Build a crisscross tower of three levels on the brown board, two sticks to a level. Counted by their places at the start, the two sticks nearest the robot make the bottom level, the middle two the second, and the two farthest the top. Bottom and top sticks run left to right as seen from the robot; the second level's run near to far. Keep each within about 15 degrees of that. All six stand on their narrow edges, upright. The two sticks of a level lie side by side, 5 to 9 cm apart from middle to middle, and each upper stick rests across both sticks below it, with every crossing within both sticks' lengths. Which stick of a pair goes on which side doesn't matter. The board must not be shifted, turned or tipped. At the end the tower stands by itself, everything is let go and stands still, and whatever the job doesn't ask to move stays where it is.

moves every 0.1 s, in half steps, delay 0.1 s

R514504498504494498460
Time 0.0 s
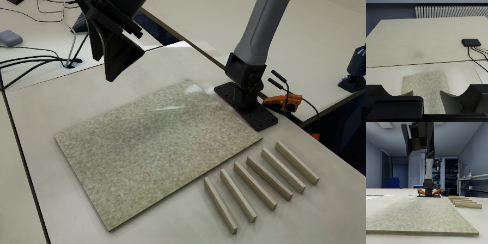C543 R461572357435566464452500588074

R525506497507488498460
R562516494516472495470
R600528491527458491491
R650550488543438483510
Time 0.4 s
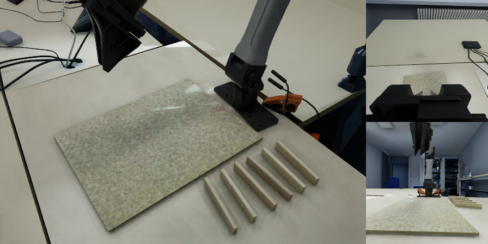C543 R463570355435565461447497585027

R678574494557428475500
R695592505569422472500
R695598517573422473500
R691596529578424476500
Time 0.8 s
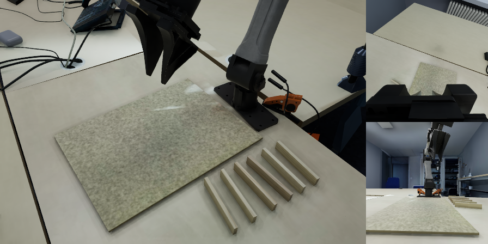C543 R489573346455575451418488555030

R685590537577426481500
R677586539579428485500
R668586540580430488500
R658590537577436491500
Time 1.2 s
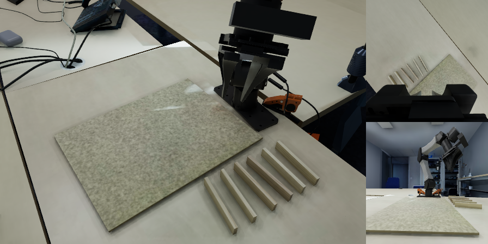C543 R521582343484590460401485505030

R651584532572438494500
R631584526561448496500
R616586523554454495500
R580584518539470495500
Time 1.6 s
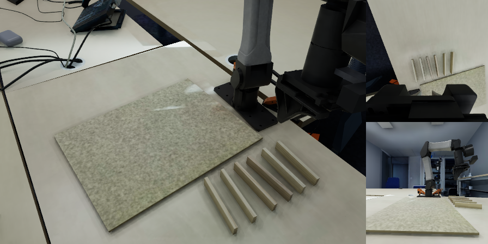C543 R546595344496599487408492463030

R555584514526482495500
R527572511515492496500
R512564514513496500500
R508546513511498498500
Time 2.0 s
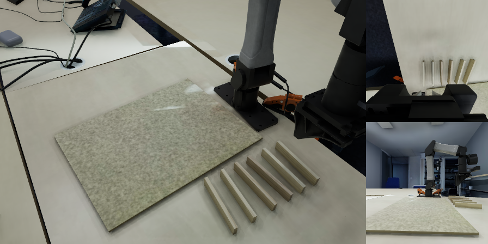C543 R555605344499600497412498453030

R505534514510498500500
R504528515512498501500
R501526518513498502500
R499526522513498502500
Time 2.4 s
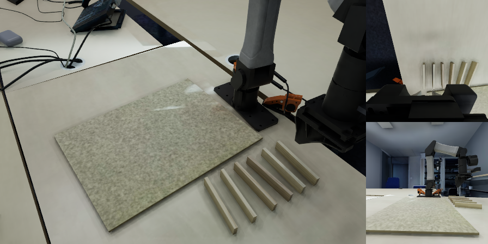C543 R555606343500600496412498453030

R499526522513498502500
R500522520513500502500
R500512513509500502500
R501504506
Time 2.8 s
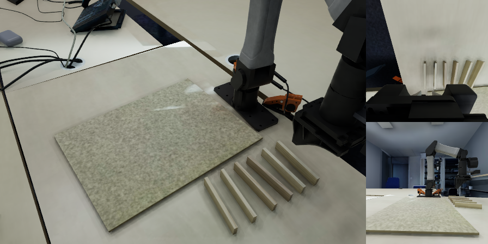C543 R555609345499600501412500452030

R499500504
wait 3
R500502503
R503504502
R506512499
R508520496
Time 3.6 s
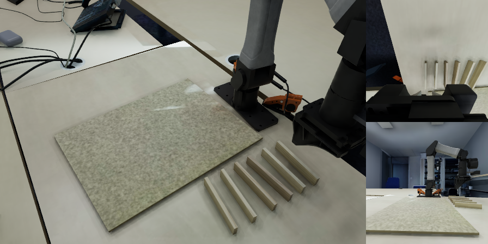C543 R556610346499600502412500452030

R510534493
R513544490498504499500
R512552487496504499500
R509558484494504498500
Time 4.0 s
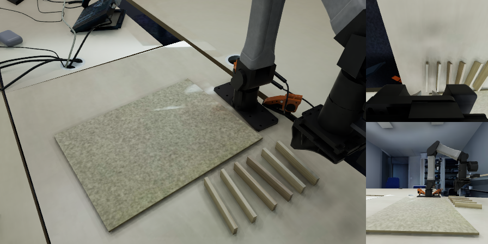C543 R556615347498600505412501452030

R509558482492504497500
R509556479491504496500
R510544477491504496500
R508534476491504496500
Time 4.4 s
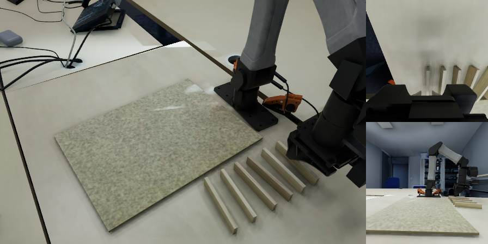C543 R556624348498600506412501452030

R507518478491504496500
R507510480492504497500
R504504485494502498500
R502504487496502499500
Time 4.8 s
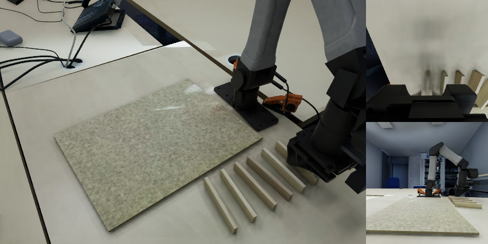C543 R557627347499600504412501452030

R503502490
R502502491
R502502491
R500500493
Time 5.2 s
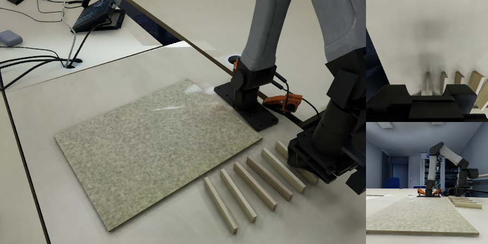C543 R557627346499600503412501452030

R499500494
R500500497
R500498497
R500498497498502499478
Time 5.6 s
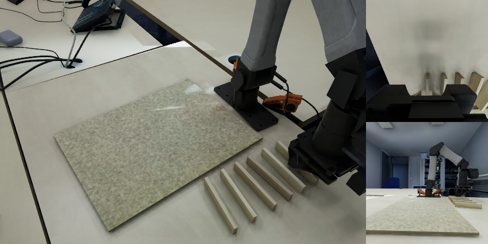C543 R557628346499600502412501453030

R500498497498502499478
R500498497500500500489
R500498500500500500507
hold
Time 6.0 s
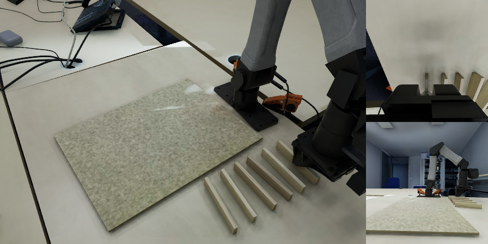C543 R558628346500600502412501453005

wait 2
R500486500500500500495
R500476500500500500495
R493442500500500500495
R487410500
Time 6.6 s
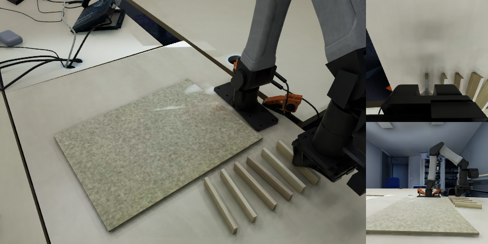C543 R558627345500600502412501453006

R437406507
R385414519
R341444535503496502495
R330466542508488503495
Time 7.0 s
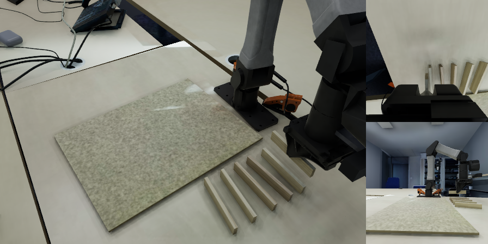C543 R548615343501600498409500459006

R332486546509480502495
R335494546509474502495
R337496542507472500495
R341496538506472499495
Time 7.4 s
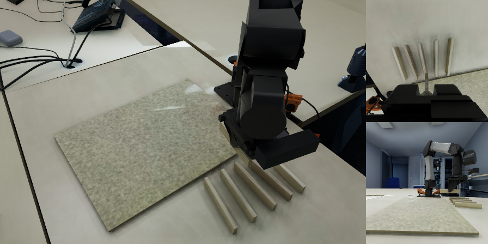C543 R519613347500600499407500464006

R343498529506472499495
R341498518503472500495
R356506508500472500495
R370516506500474500495
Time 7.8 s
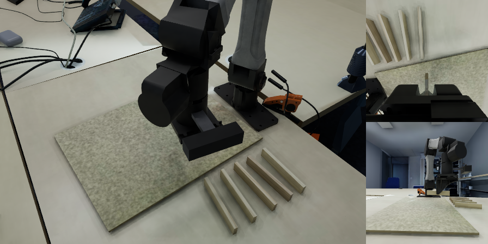C543 R494614353502600501407502462006

R407534500500476500495
R434548495499478502495
R462542491498482503495
R476534492496486505495
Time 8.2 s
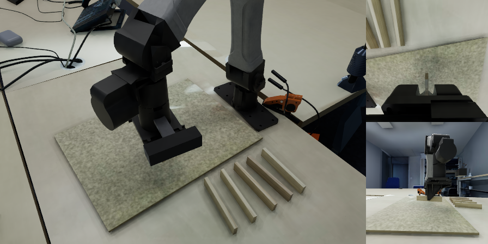C543 R480619354503600503410504457006

R487522498498490503495
R493516502500492500495
R495512504500492500495
R498510506501494498495
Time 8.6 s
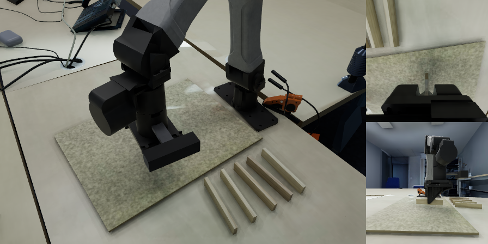C543 R478621353501600501411501454006

R498510506501494498495
R500510507501494498495
R500510507
R502506504
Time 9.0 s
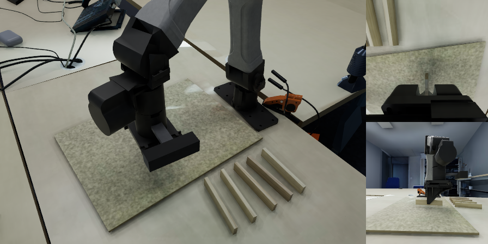C543 R477622353501600501412501453006

hold
hold
hold
R500504500
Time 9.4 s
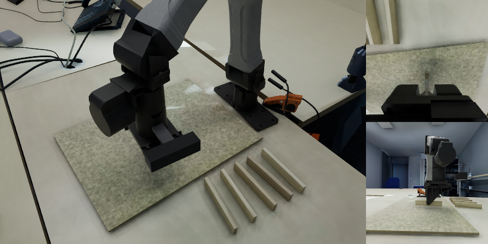C543 R478623353501600501412502452006

R502510501
R502514501
R502514501
R498510499
R497506498
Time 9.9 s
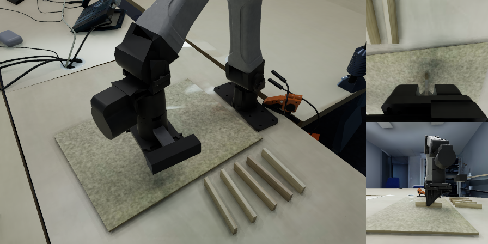C543 R478625354502600501412502452006

R498504499
hold
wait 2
R500502500500502500525
R500502500500502500525
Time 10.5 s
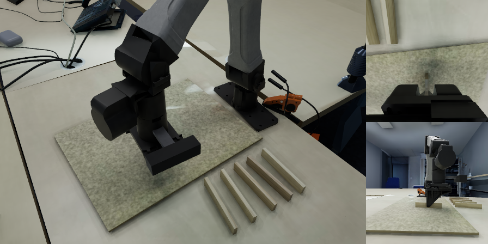C543 R478625353501600501413502452007

R500502500500502500522
hold
hold
hold
